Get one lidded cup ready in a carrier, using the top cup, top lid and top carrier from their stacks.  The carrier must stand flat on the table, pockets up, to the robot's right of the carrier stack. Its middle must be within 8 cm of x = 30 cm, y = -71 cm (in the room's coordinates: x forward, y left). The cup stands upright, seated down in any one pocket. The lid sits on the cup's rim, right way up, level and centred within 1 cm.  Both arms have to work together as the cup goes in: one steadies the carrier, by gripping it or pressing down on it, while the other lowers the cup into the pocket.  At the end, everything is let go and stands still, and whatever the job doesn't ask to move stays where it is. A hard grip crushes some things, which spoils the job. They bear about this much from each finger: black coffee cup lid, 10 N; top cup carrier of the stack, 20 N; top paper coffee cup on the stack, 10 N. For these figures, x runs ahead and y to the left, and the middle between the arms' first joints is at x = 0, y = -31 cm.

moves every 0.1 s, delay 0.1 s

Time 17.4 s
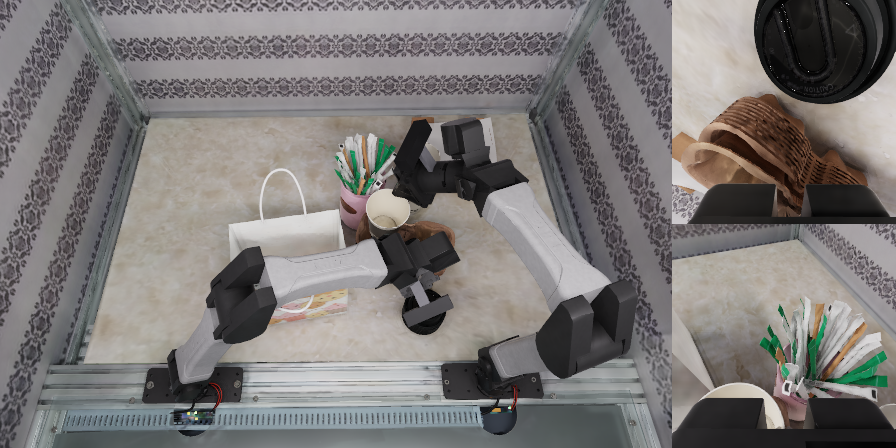C560 R524682371429558541545492589003 L533709353526587542412539475000

L499508497
L499508497
L499508497498500502500
L499508497498500502500
L499507497
L499507498498500502500
L499507498
R501502501499500502500 L499507498
R502504502498500503500 L499507497
R502507502498500503500 L499507498
R501509501499499503500 L499507498
R501511503498500502500 L499507498
R501511504497500501500 L499507498
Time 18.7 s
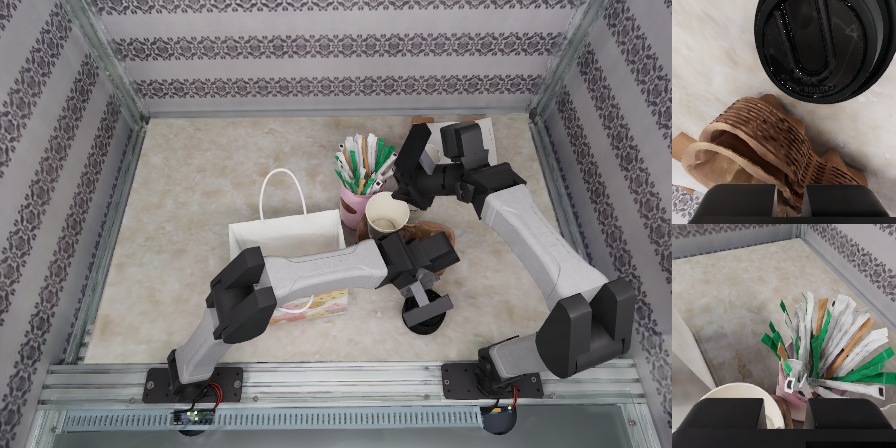C560 R524684370428558539544494589003 L533709353526587542412539475000

R500509506497500501500 L499506498
R499512507496500500500 L499506498
R499516507494500499500 L499507498
R499518507494500499500 L499506498
R500513506495500499500 L499506499
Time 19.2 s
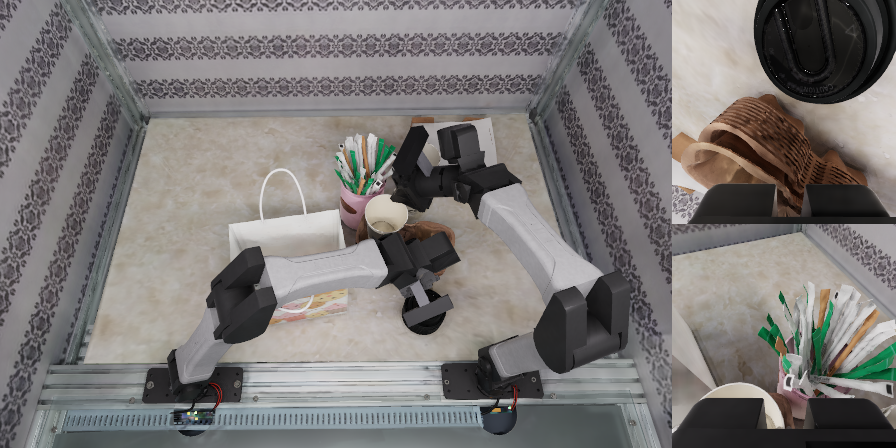C560 R524688371429559538544496590003 L533709353526587542411539475000

R500510506496500500500 L499506499
R500510505496500500500 L499506499
R500511506496500499500 L499506498
R499512505496500499500 L499506498
R500513505496500499500 L499506498
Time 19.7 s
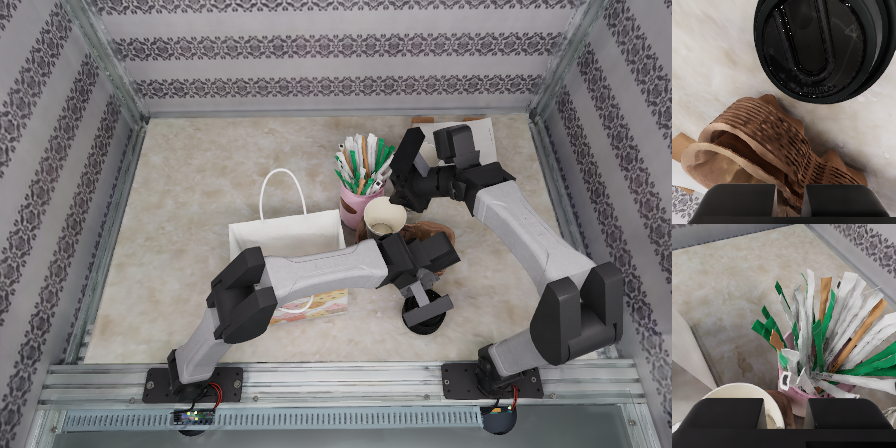C560 R524691372429561536544498590003 L533709353526587542411539475000

R501512505497500499500 L499506498
R501510505 L499506498
R501508504 L499506498
R501508504 L499506498
R502508504 L499506499
R502508504 L499506499
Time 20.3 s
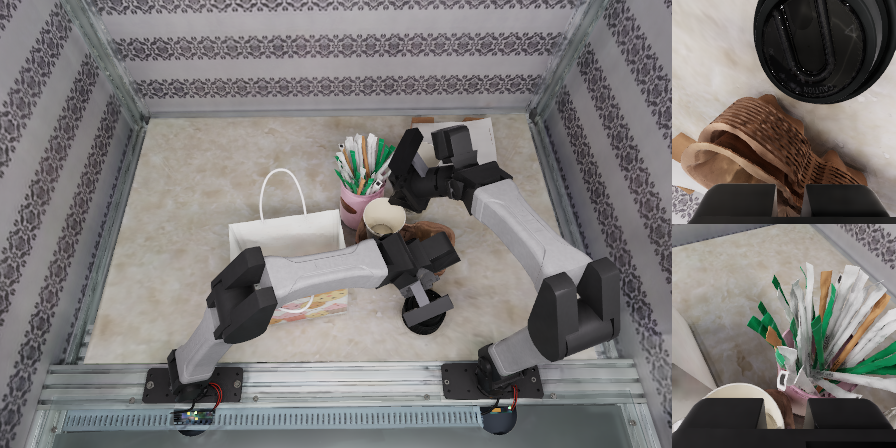C560 R524692372430562535544499590003 L533709353526587542411539475000

R501506503 L499506498
R500503502 L499506498
L499506498
L499506499
L499506498
L499506498
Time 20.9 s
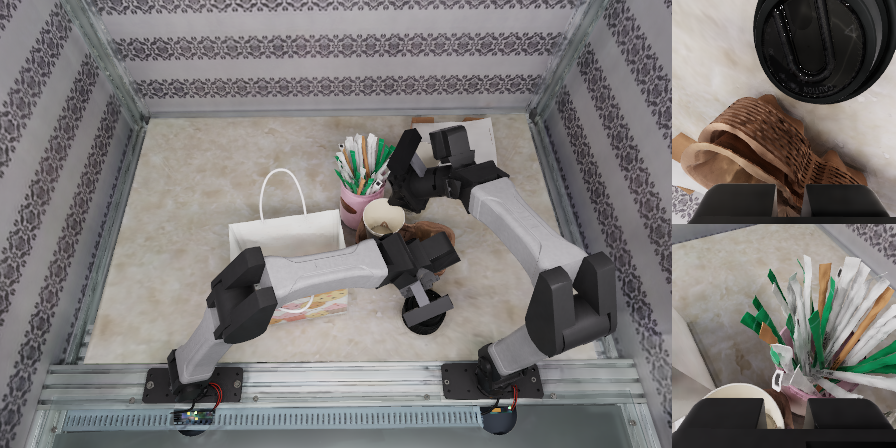C560 R523694373430562535545500590003 L533709353526587542411539475000

L499506498
L499506499
R500499499499500500515 L499506498
R500499499499500500515 L499506498
R501499499500500500510 L499506498
R500497500 L499506499
R500496501 L499506499
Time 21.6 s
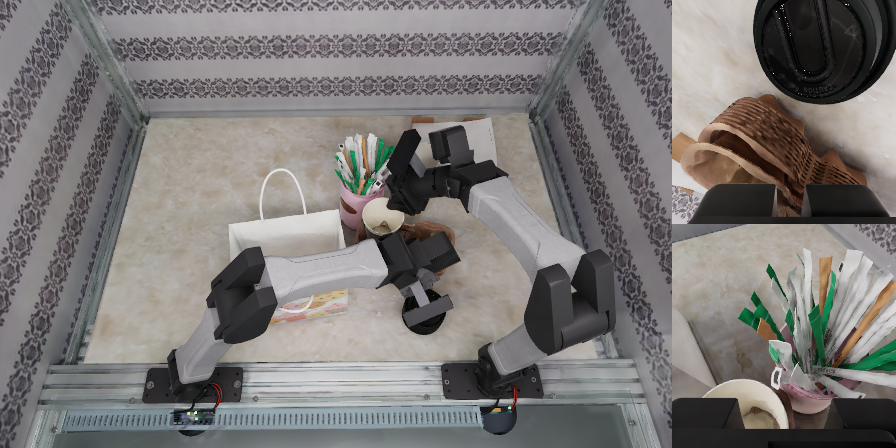C560 R524695373430563534545502590018 L533709353526587542411539475000

R500496501 L499506498
R500496501 L499506498
R500496501 L499506498
R500488501 L499500499
R500481501 L499493498
R502478500 L499478495499500500500
R503481498 L500464492500499497500
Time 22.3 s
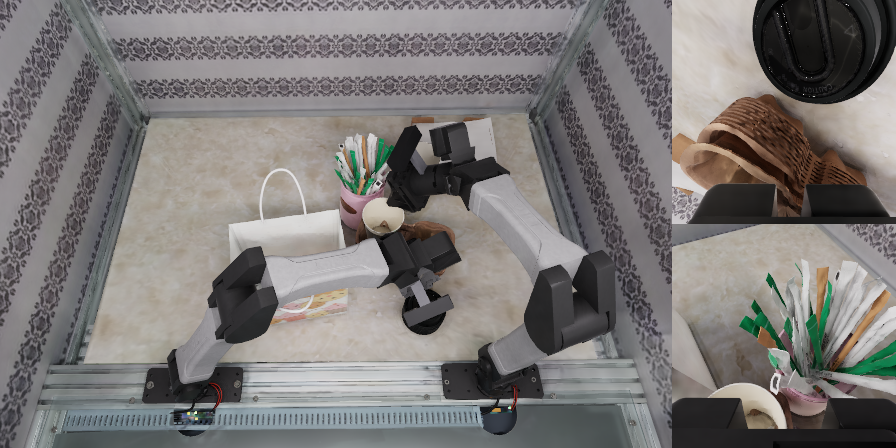C560 R523692374430562534544501590017 L533709353525587542411538474000

R506486495 L499451491501497495500
R505491493 L500449495504497494500
R513493492499499500500 L499440494507495490500
R521495490499498500500 L496436492508493488500
R528496488499497499500 L492427491509492486500
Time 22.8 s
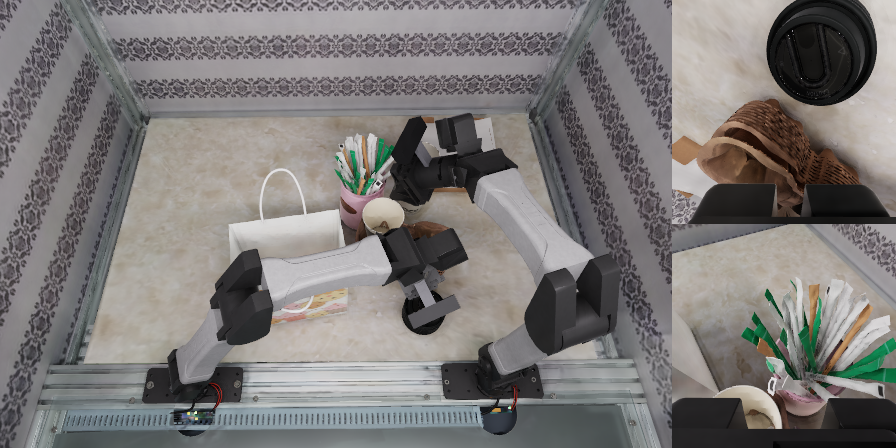C560 R526688374430562534545501589017 L533704348524590537411536471000

R519497489500497499500 L494427497510493486500
R521498486500495499500 L490416501511491482500
R514498489500495500500 L490425506511492484500
R523499487499495500500 L486422506511490483500
R530500486500495499500 L484417505511489482500
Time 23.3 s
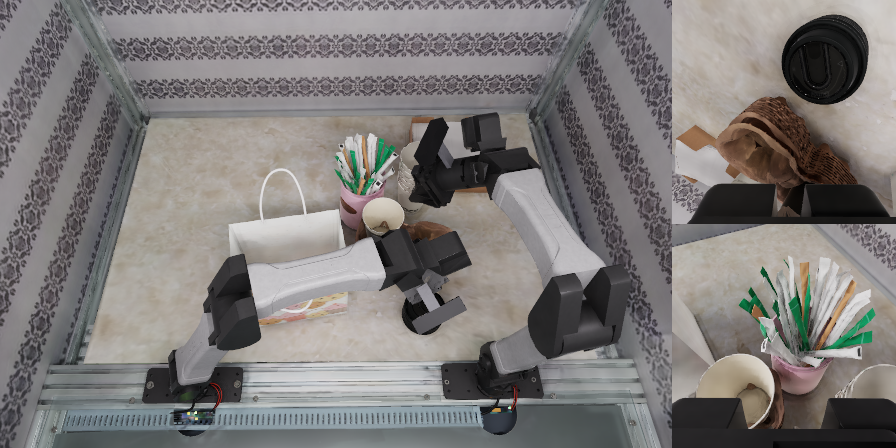C560 R535687372429563533543501590017 L532695344528588538415541467000

R523499487500495499500 L486425504511491484500
R511498489501496500500 L488433505511493486500
R513500488501494500500 L482431507510491484500
R523503486501494500500 L476426509509489482500
R521503488500495500500 L478429509509490483500
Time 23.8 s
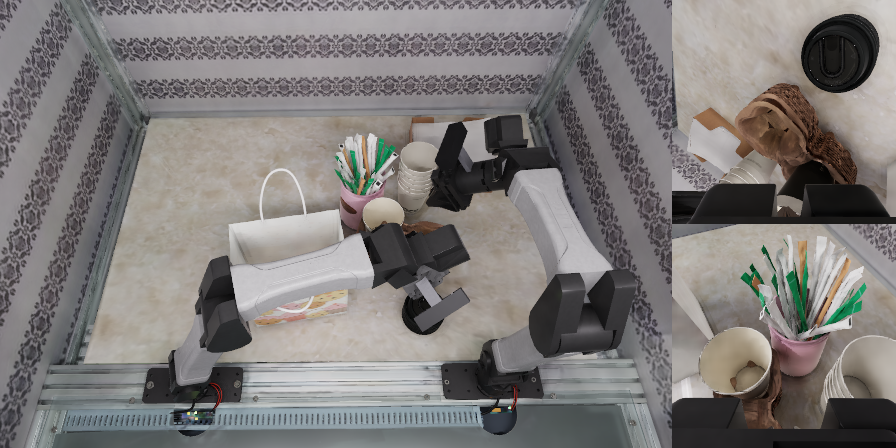C560 R544688369429563530540502592017 L530686343532585542421548462000

R526505487500495499500 L475420509510489481500
R513504489500494500517 L480430509510490483500
R510514490500493500517 L473429513509488482500
R511525492500494500509 L466427517509486481500
R507525493499495500500 L469433516509487483500
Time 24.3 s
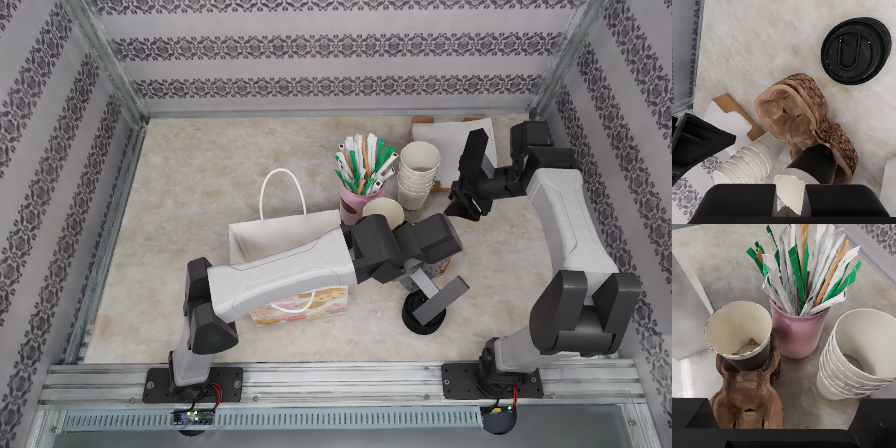C560 R553689366428563529537499593036 L526676343537582544429556456000

R508532492497496500500 L467429516509487481500
R504529494497496500500 L464428517508486480500
R503523495498497500500 L468437514508488483500
R501523497498497500500 L462434517508487481500
R500521499 L462435515508487481500
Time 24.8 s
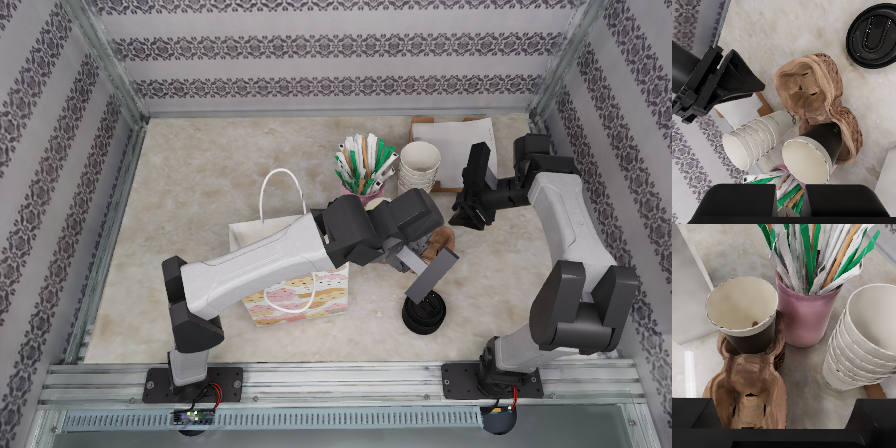C560 R556696364427564525533500594034 L519666348540577549441563449000

R500519499 L456434518507485480500
R500516499 L451434519506483478500
R500512499 L460442514506487482500
R500510499 L463445510507488483500
R500511498 L461446510507488482500
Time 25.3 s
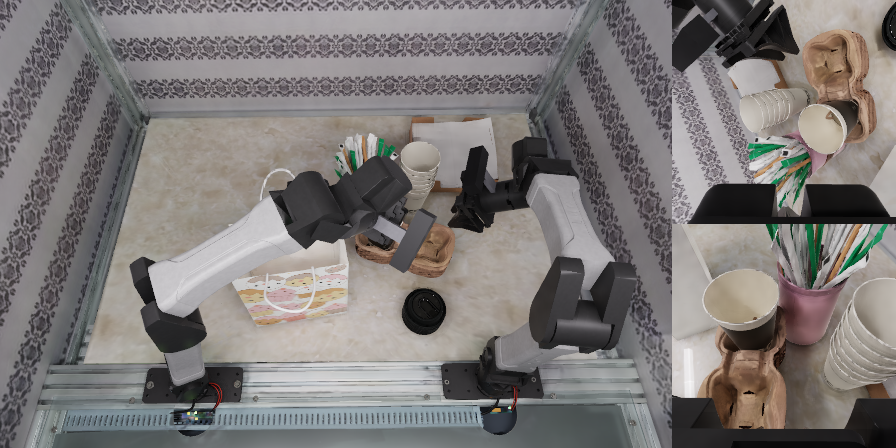C560 R556698365427564525532499595034 L509656355543572555458569441000

R500511498 L453445514506485480500
R500509498 L451445515506484480500
R500506499 L448446516506483479500
L450451513506484480500
L454455511506485481500
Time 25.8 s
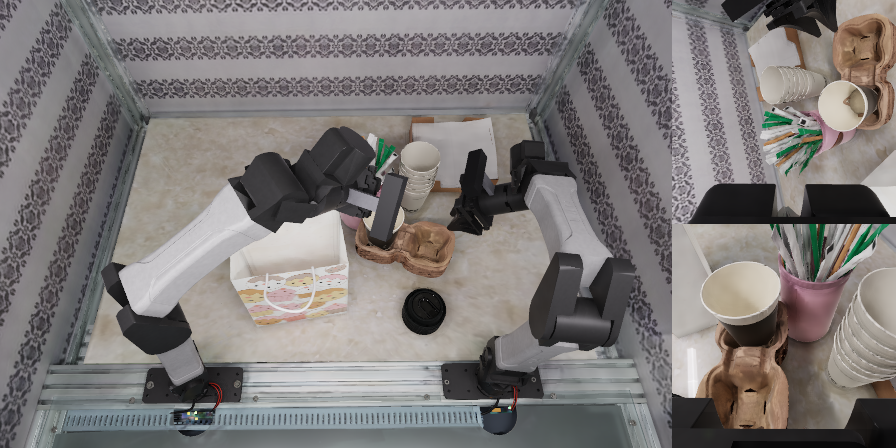C560 R556701364427564523532501595034 L497649361544567560478572435000

L457458509507486482500
L463460506507487484500
L467462505508488485500
L470463504508489486500
L472463503509491487500
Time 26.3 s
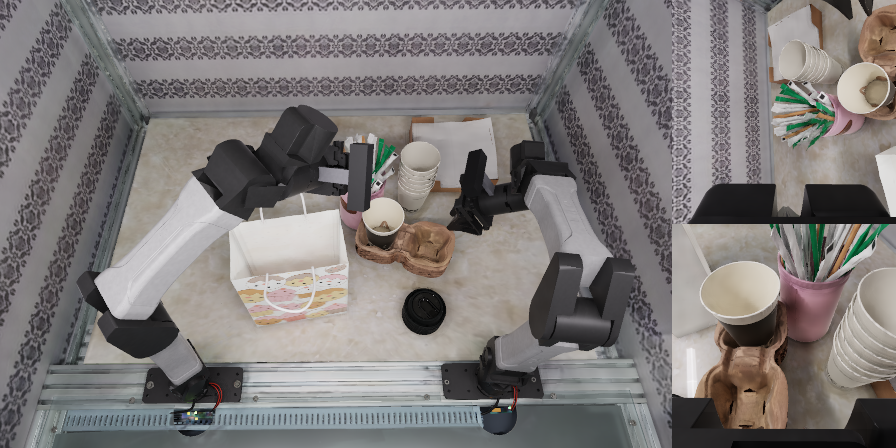C560 R556701364427564524532501595034 L487646365542565563495572430000

L476463501509492488500
L477463500510493489500
L478464500510493489500
L476464501510492489500
L475463501510492489500
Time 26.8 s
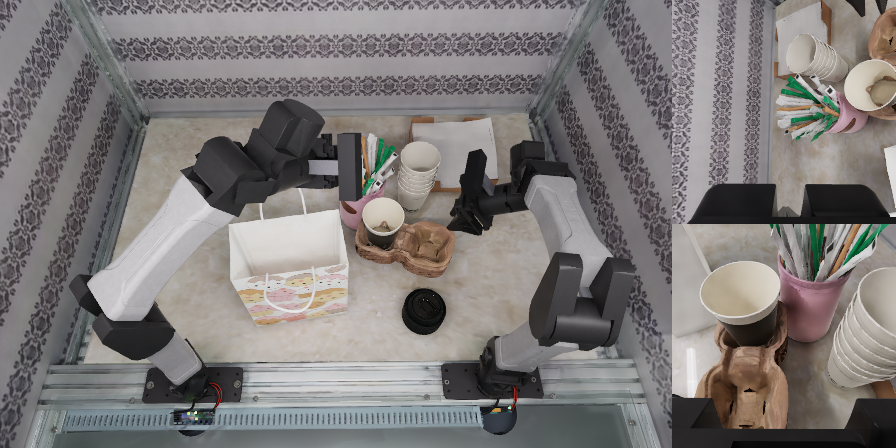C560 R556701364427564524532501595034 L483645367542564565501571429000

L476463500510492490500
L479464499510493491500
L482465498511494492500
L483465497511495492500
L483465497511495492500
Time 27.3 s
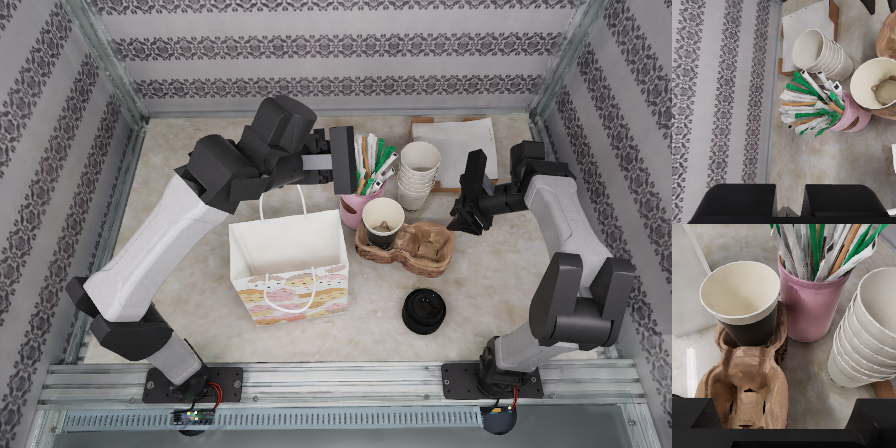C560 R556701364427564524532501595034 L481645368541563566506570429000

L482465497511495492500
L483467498510495493500
L486476499508496495500
L493488501504497498500
L499499502
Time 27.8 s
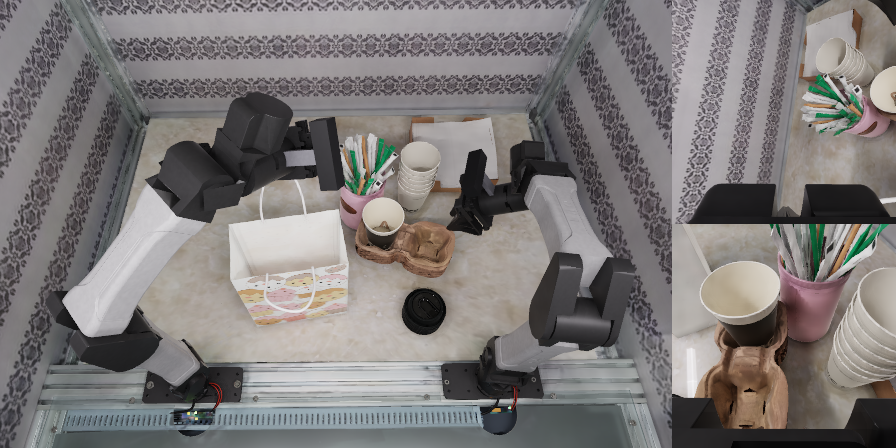C560 R556701364427564524532501595034 L477635367544553572514576436000

L502505502
L502505502
L503506502
L503505501
L502503500
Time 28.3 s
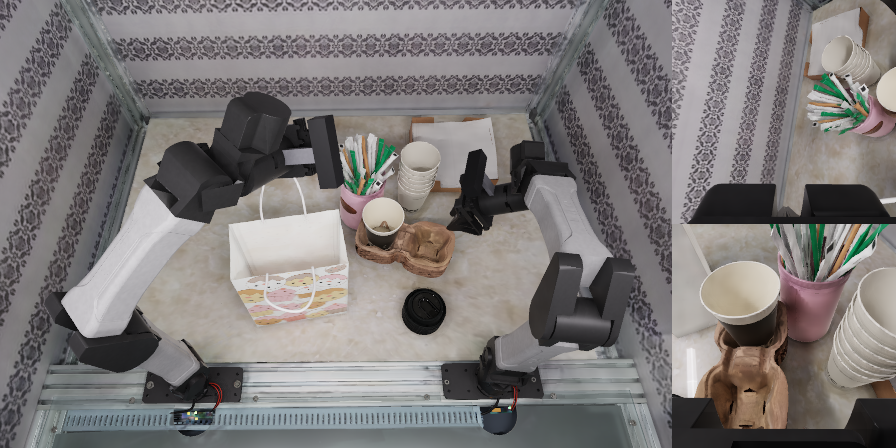C560 R556701364427564524532501595034 L477635368542553573514576437000

hold
hold
hold
R492503502
R485507505
R486507505
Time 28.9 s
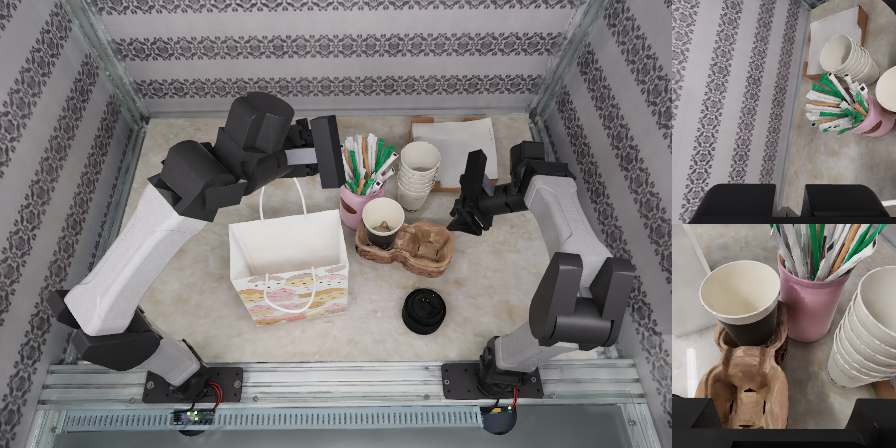C560 R555702364427564523532502595034 L477636368542553573514576436000

R485508507
R488509509
R490509509
R492510509
R495510508
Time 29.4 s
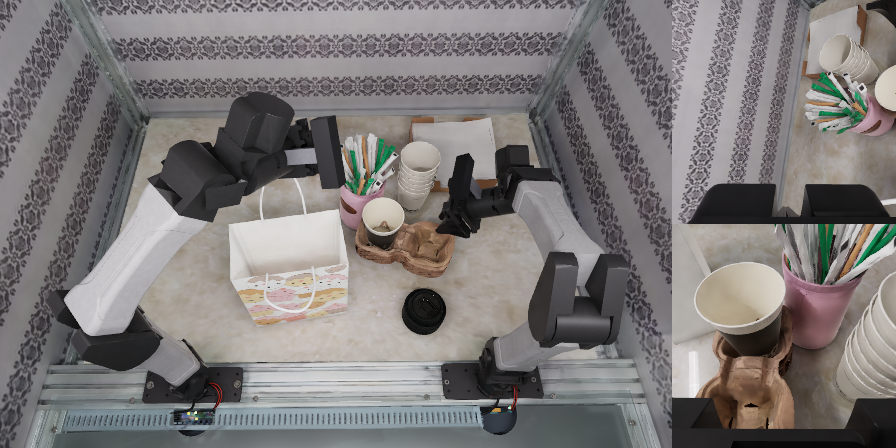C560 R550705365426563523531503595034 L477636368542554573514576436000

R496511507
R497512506
R498512506
R499513505
R499510504
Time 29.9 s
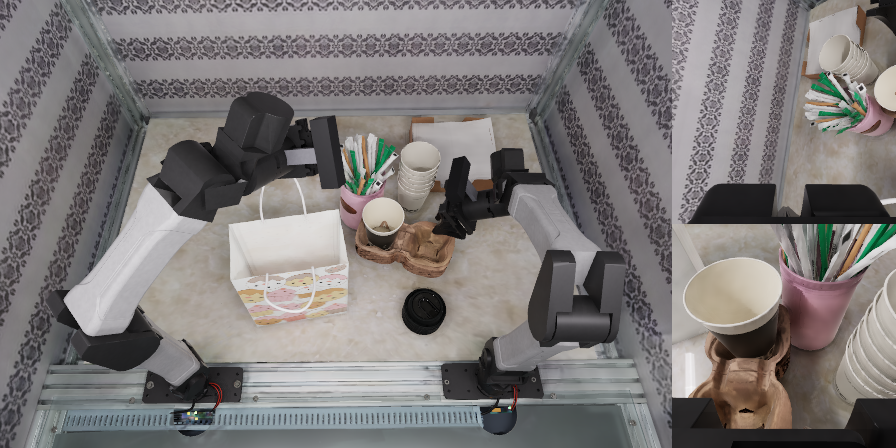C560 R549708366426562524532502595034 L477636368542554573514576436000

R499507504
R499505505500500497495
R499504504500500497495
R499504504500500497490
R499503504500500498490
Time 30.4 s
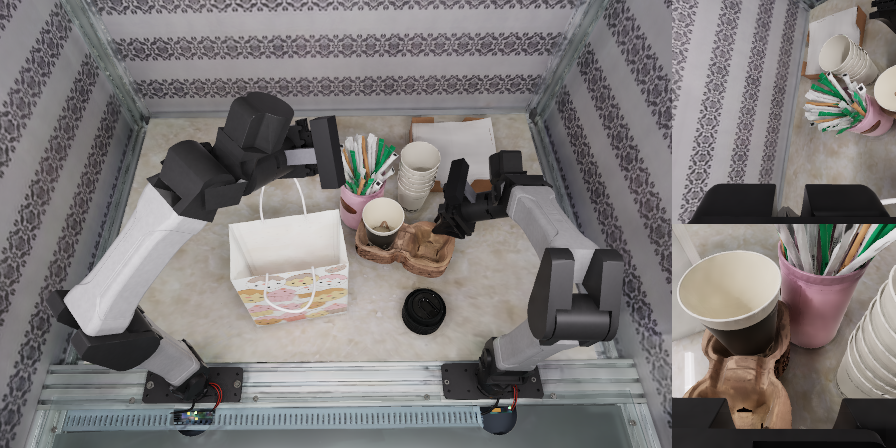C560 R549710366426563523532502595026 L477636367542554573514576436000

R499502504500500498495
R500501503501500499493
R500499503501500499491
R500498503501500500494
R500498502
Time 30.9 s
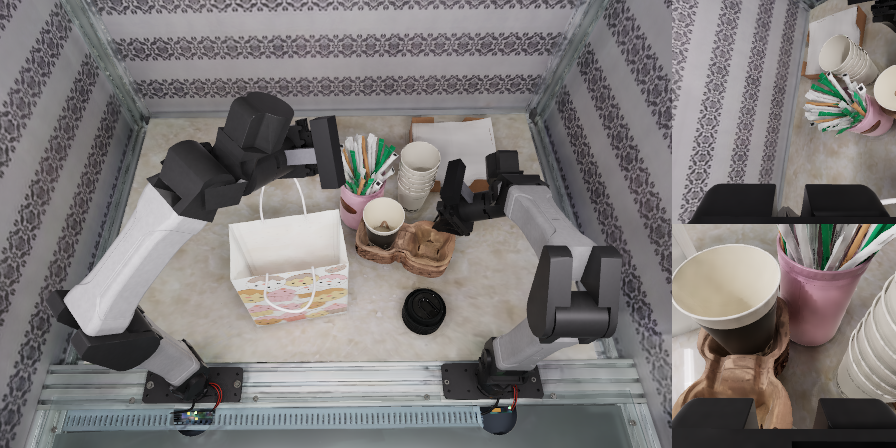C560 R549711366427564523531502595009 L477636367542554573514576436000

R500498502
R500498501
R500498501
R500498501
R500498501
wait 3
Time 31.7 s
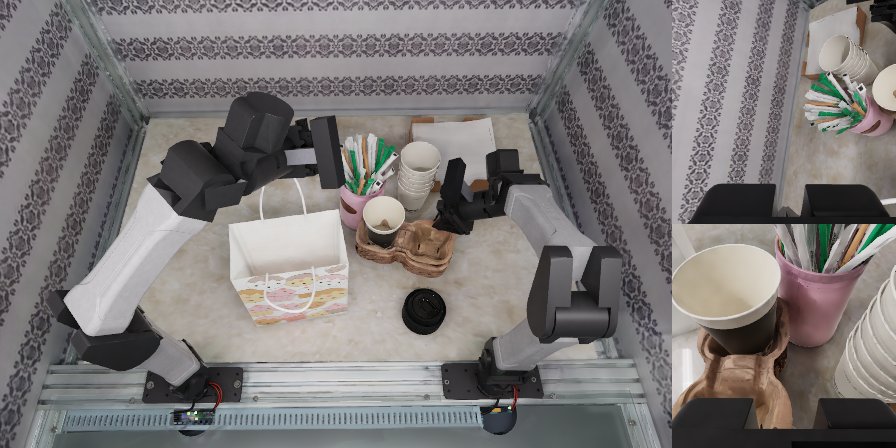C560 R549710367427564524531501595009 L477636367542554573514576436000

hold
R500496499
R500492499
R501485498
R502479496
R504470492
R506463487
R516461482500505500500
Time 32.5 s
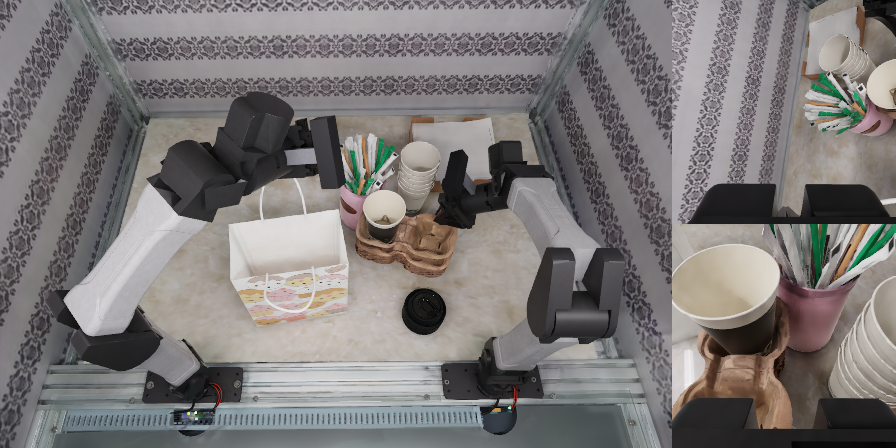C560 R549704368427564523531501595009 L477636367542554573514576436000

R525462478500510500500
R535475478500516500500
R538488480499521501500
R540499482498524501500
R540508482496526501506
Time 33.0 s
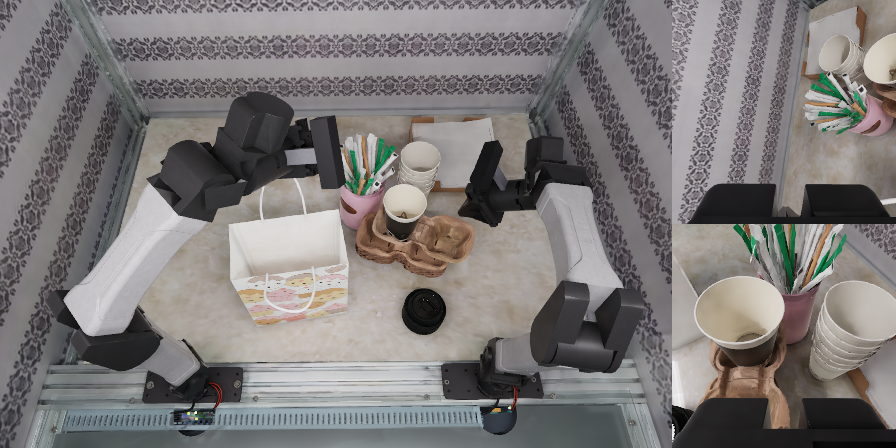C560 R561692363432563538547498588001 L477636367542554573514576436000

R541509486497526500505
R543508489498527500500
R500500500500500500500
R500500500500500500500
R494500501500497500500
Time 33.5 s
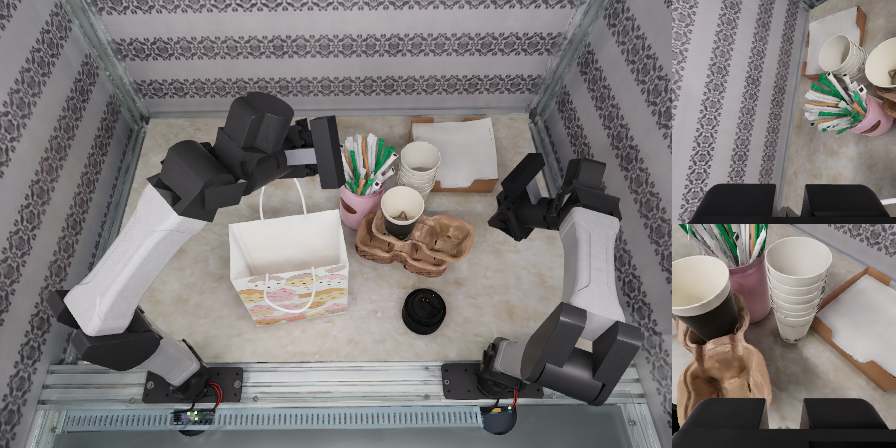C560 R573694359443564552568501573002 L477636367542554573514576436000

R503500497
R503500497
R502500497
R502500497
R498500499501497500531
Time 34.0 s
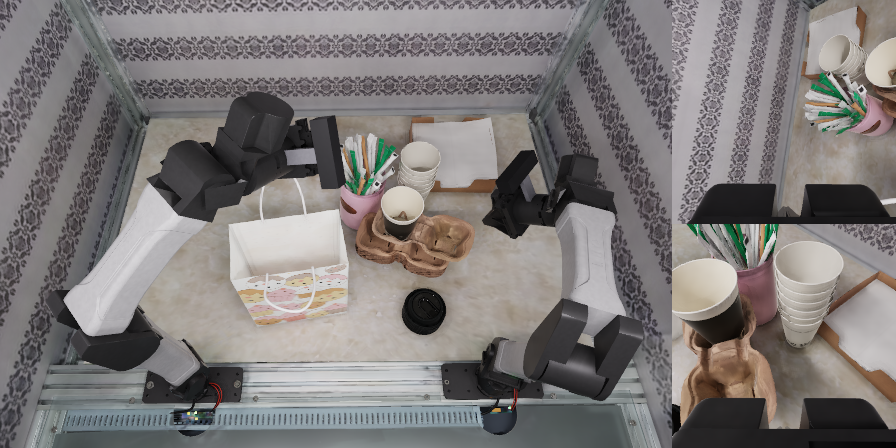C560 R572694360442564550567502574002 L477636367542554573514576436000

R494501500501494500531
R487501503501489500520
R483502505500485500500
R482501506500485500500
R483501505500486501500
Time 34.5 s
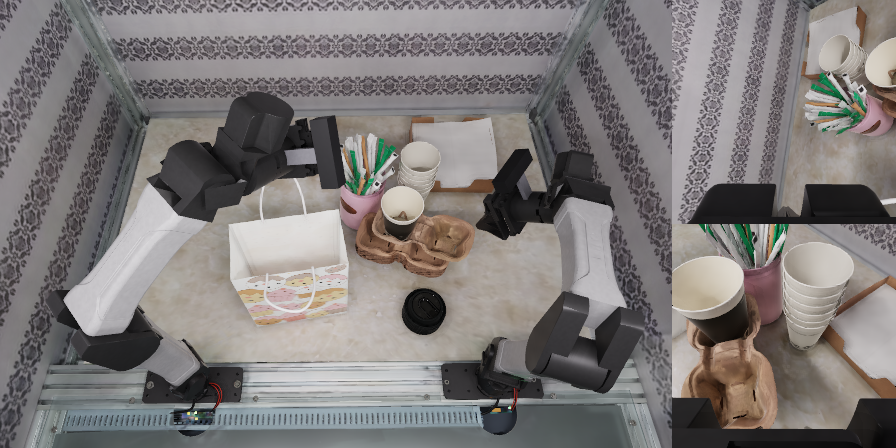C560 R570694361439565546561501579035 L477636367542554573514576436000

R485500503500488501500
R486500502500489501500
R486500502500489501500
R488500501500491501500
R488500501500491501500
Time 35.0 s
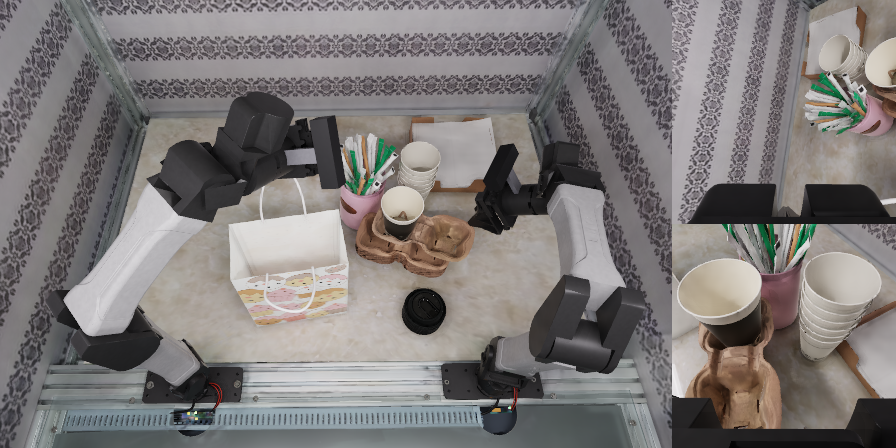C560 R566695363434565539551500586035 L477636367542554573514576436000

R488500501500491501500
R490500501500492501500
R492500500500494502500
R494500499500496502500
R494499499500497502500
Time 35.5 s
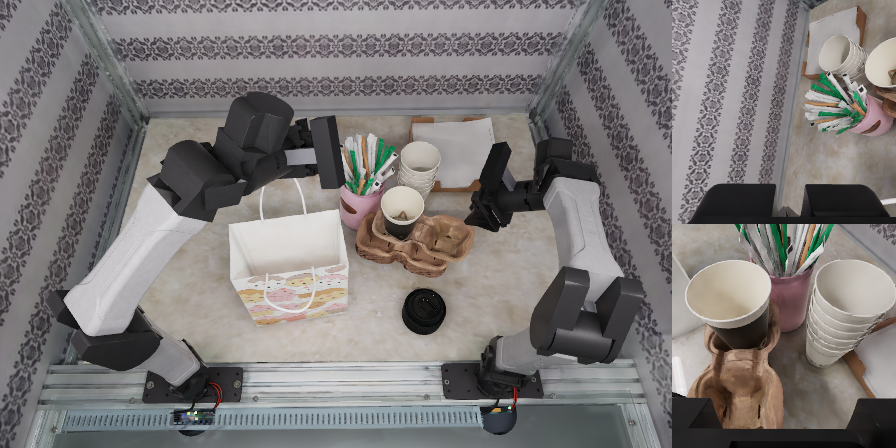C560 R564695364432565534545500589035 L477636367542554573514576436000

R495499499500497501500
R495499499
R495500500
R496500500
hold
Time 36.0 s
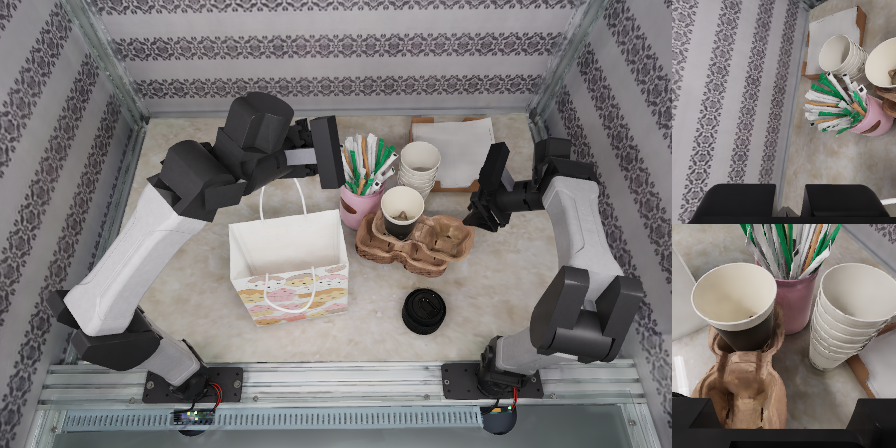C560 R563695364431565533543500590035 L477636367542554573514576436000

hold
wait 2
R495506503
R491511505499500501500
R489514506
R492519505
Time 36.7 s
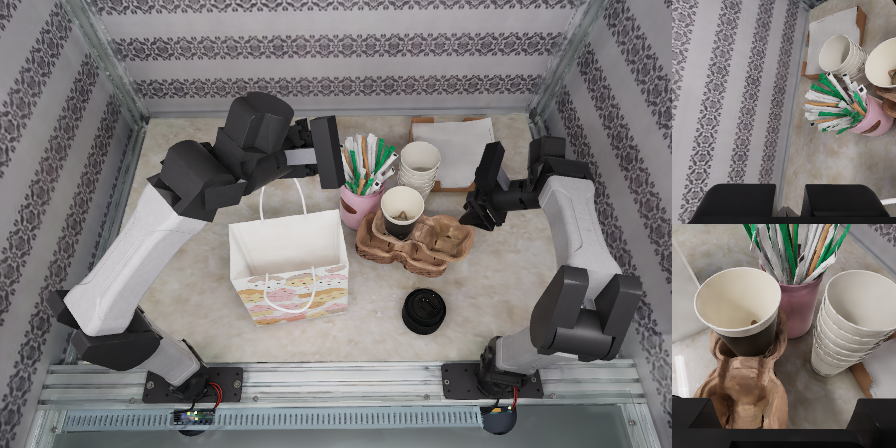C560 R561695365430564532541499591035 L477636367542554573514576436000

R495520503
R498518503
R499514502
R500514501
R501515500
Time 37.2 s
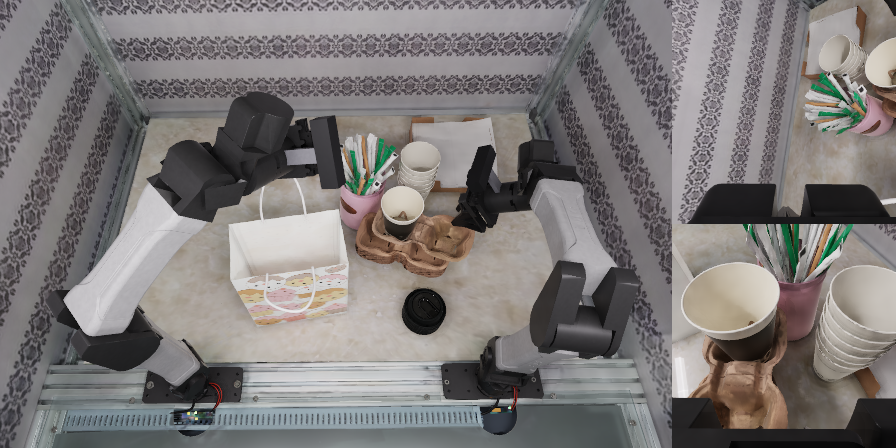C560 R558699366429563531541500591035 L477636367542554573514576436000

R501517499
R501516499
R501514499
R501511499
R501509499498501499495
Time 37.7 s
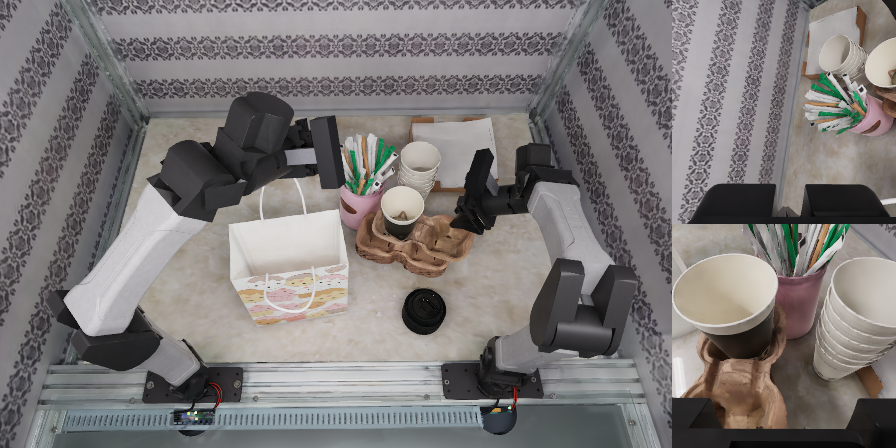C560 R558702366429563532541500591035 L477636367542554573514576436000

R501509498498501500495
R501509497498501500490
R501507497498502499490
R501504499499501499495
R502501501500501499493
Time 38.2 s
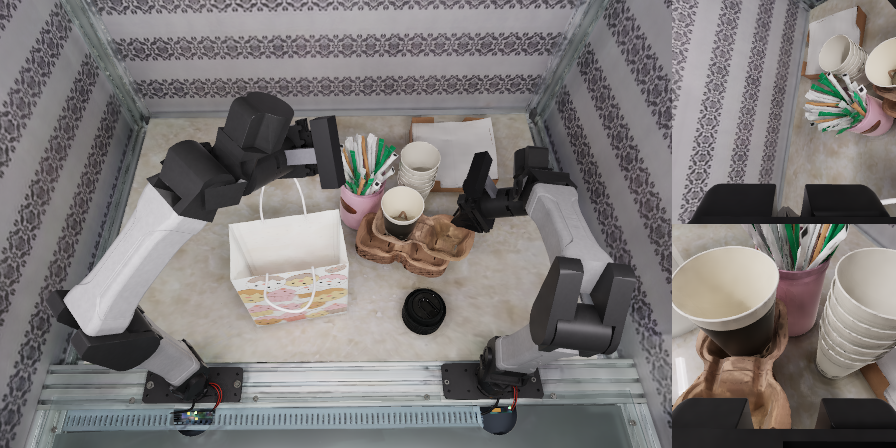C560 R558704366429564531542502591018 L477636367542554573514576436000

R502500501500501499491
R501500500500501499494
hold
hold
hold
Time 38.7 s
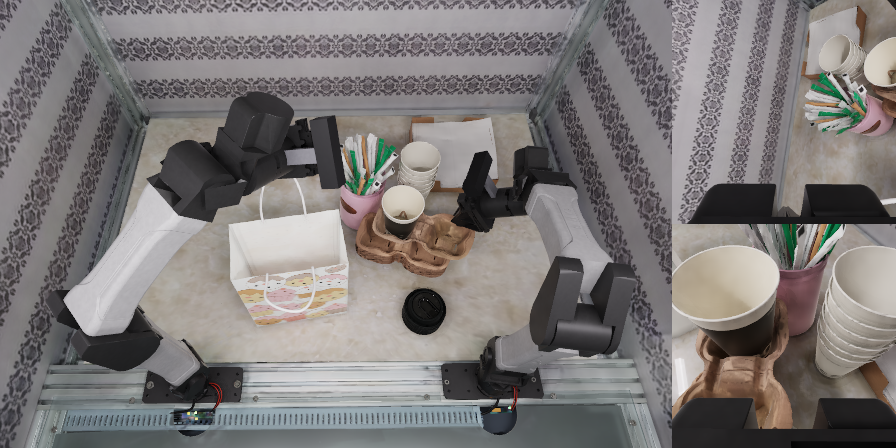C560 R558704366430564531542502591009 L477636367542554573514576436000

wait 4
R501495499
R501491499
R503481496
R504471494
R512464491501504500500
R519462490502508501500
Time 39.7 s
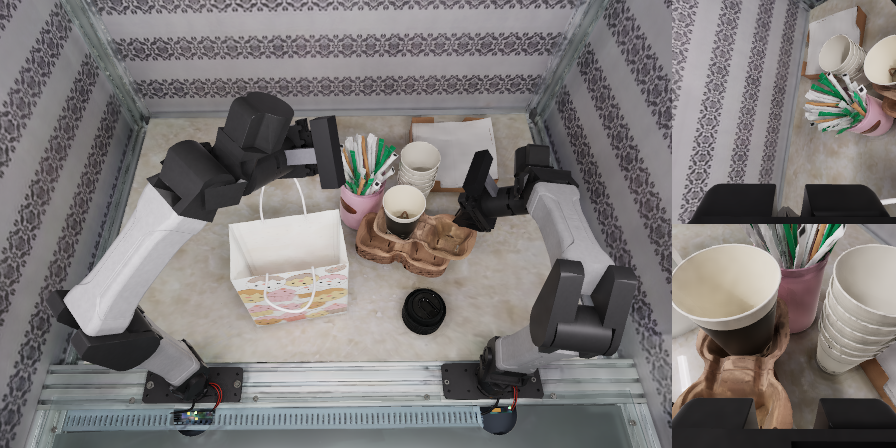C560 R559701365431565531543502590009 L477636367542554573514576436000

R528473488502515502500
R533484488500519502500
R534493489500522502500
R534500489498523503500
R534502491499523503500
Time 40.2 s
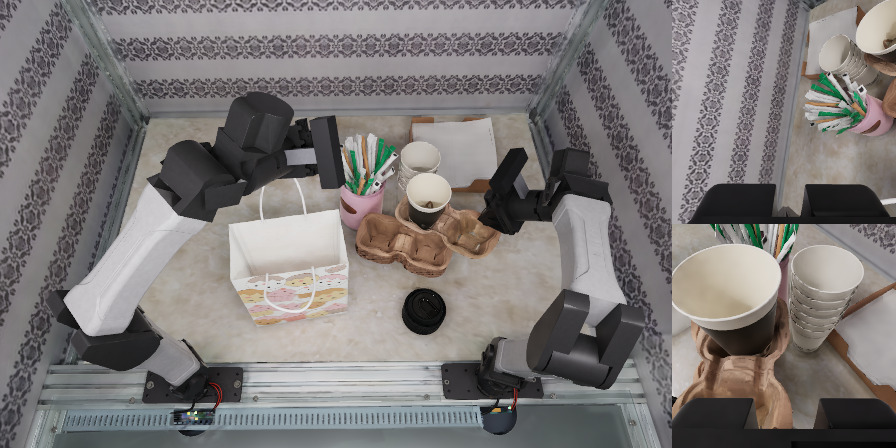C560 R571695360440565546561500579009 L477636367542554573514576436000

R535500495501523502500
R534501496502523502500
R533503496502524502500
R534507496502524502500
R535510496502524501500
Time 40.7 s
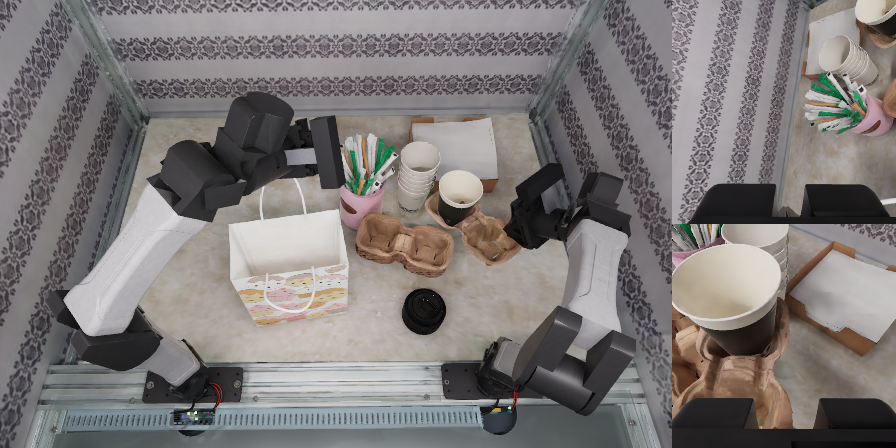C560 R584698356457566561583502556009 L477636367542554573514576436000

R536515496503524501500
R536517496503524500500
R536521496504524500500
R536521497504524499500
R536521499505524499500
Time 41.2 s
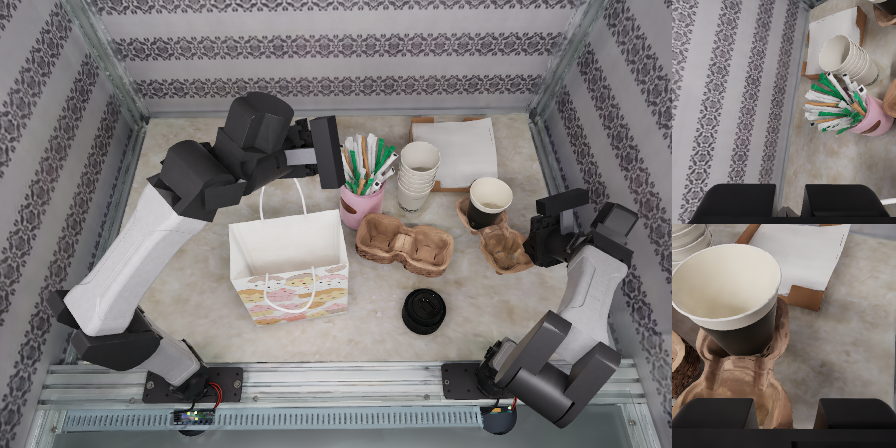C560 R597708350478567571596503527009 L477636367542554573514576436000

R533518501505522498500
R527509504505516498500
R522505505506512498500
R518504506506510498500
R513504505504507499500
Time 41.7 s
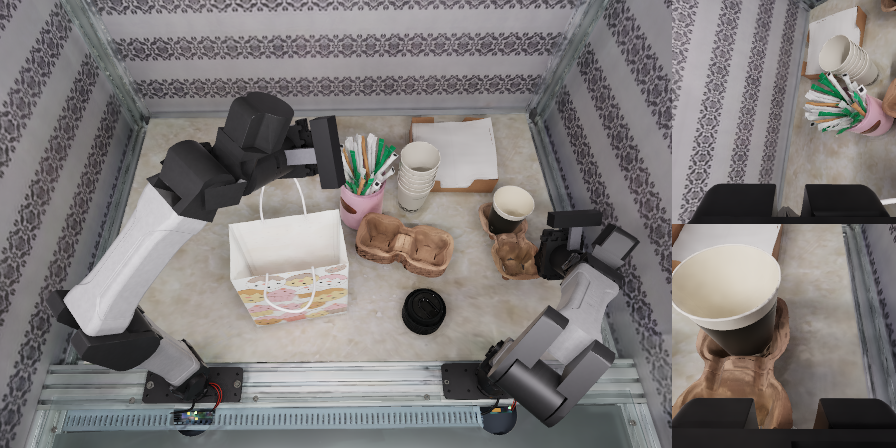C560 R606717348496567574600502504009 L477636367542554573514576436000

R509506504503504500500
R508505505503502500500
R507508503503501500500
R504508502
R504506502
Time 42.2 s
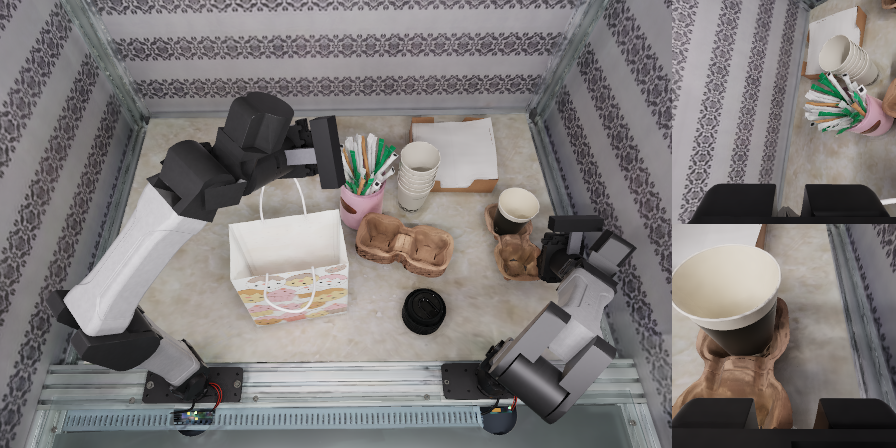C560 R608721348501566575600500499009 L477636367542554573514576436000

R504505503
R504506503
R502508503
R502506503
R502502503
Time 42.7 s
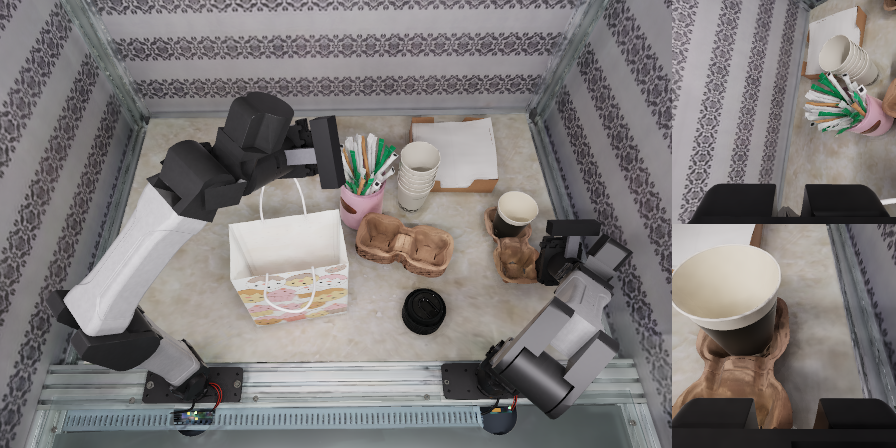C560 R608724348501566575600500498009 L477636367542554573514576436000

R502499503
R502499502
R501500502
hold
hold
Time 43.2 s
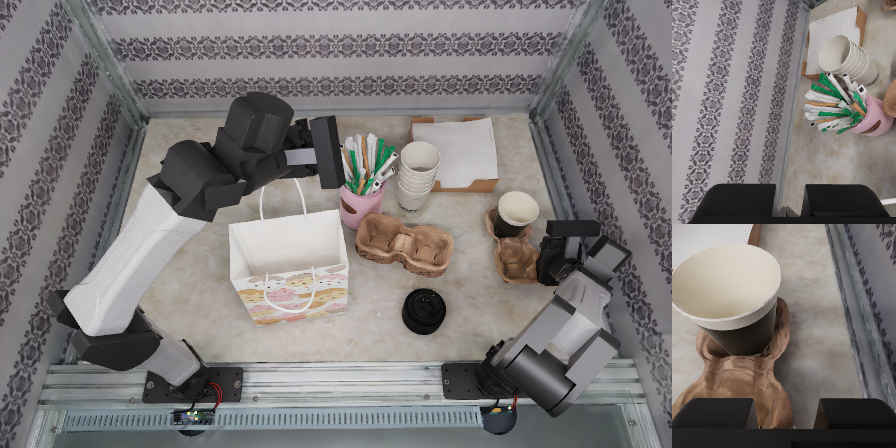C560 R609725348502566575600499498009 L477636367542554573514576436000

R499498502
R499498502
R499498502
hold
hold
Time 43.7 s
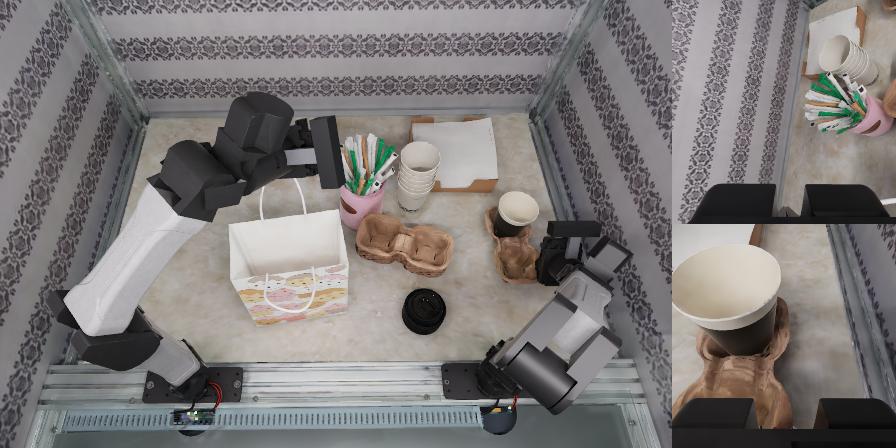C560 R609725348500565576600501499009 L477636367542554573514576436000

R501498501
hold
R501498500
R501499500500500500521
R501499500500500500521
R501499501500500500515
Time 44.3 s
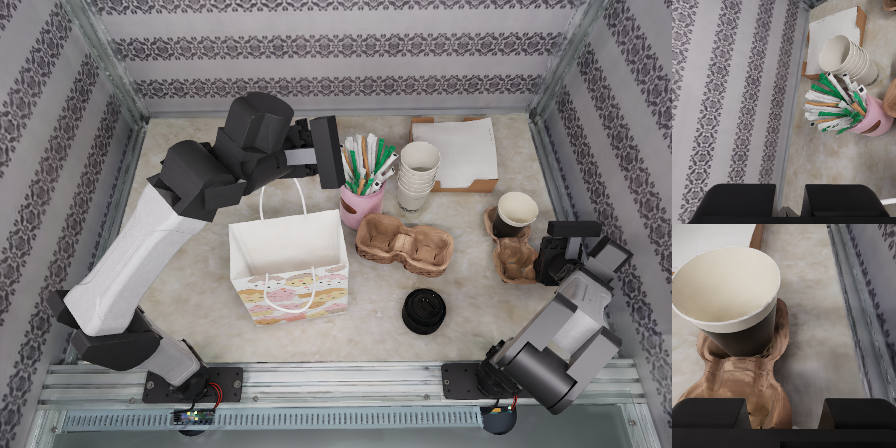C560 R609725349500565576600501499023 L477636367542554573514576436000

hold
hold
hold
hold
hold
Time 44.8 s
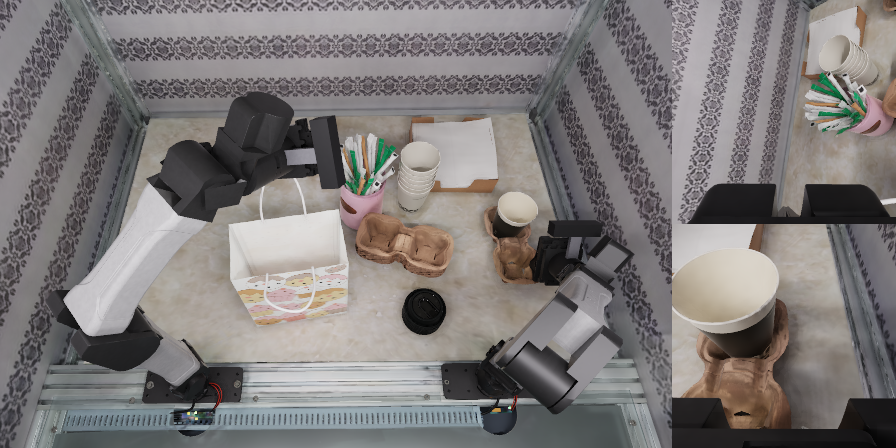C560 R609724349500564576600501499029 L477636367542554573514576436000

R500492499
R500483499
R499470499500500500540
R498460498500500500540
R485464490496498500532
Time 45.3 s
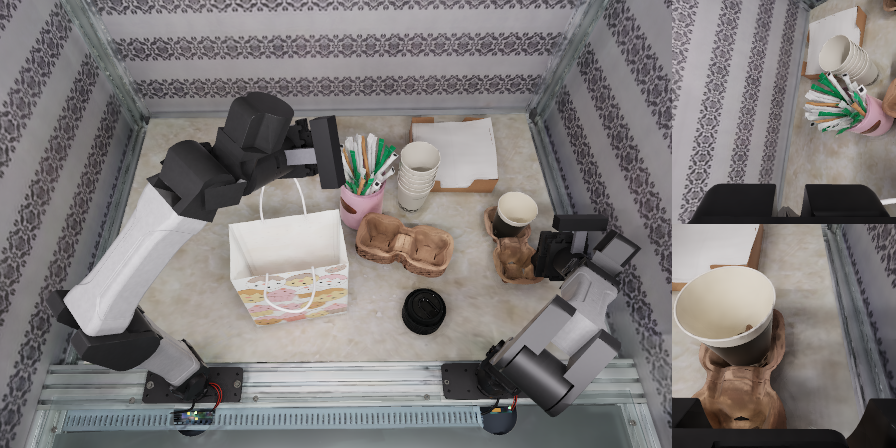C560 R610718350501564577600500499052 L477636367542554573514576436000

R470473482492496501510
R463487477489495502500
R456500472485494502500
R456507470484494501500
R455509469484494500500
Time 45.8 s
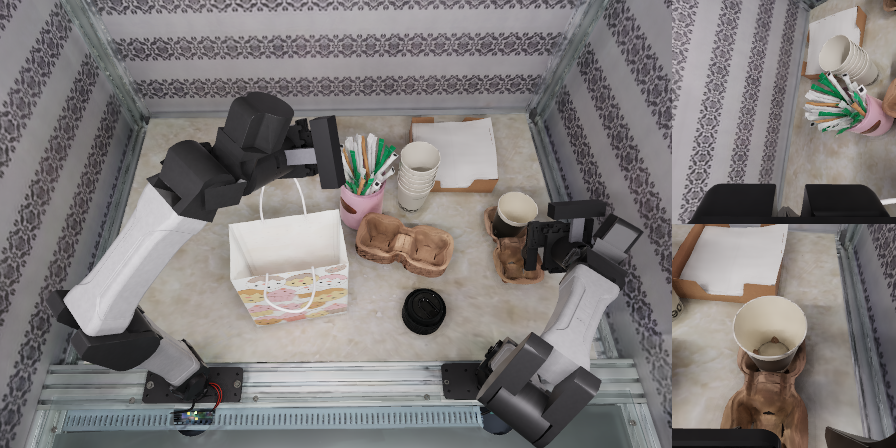C560 R599707346496568573600498508072 L477636367542554573514576436000

R456508468484495499500
R458509467484496499500
R459510467484497499500
R461510467484498498500
R462510467484499497500
